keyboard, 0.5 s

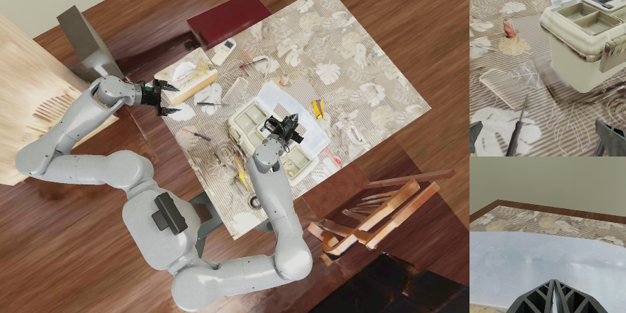R 231 910 329, 58 35 74, 79 0 -61, 0. L -231 968 414, 80 59 14, 14 4 -99, 78. Camera 1213, 0 98 19, 100 0 0

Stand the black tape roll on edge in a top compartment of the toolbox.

R> a45 f23 s63 k5 q10 l3 z13 L> d19 f31 w14 i24 e28 j3 x20
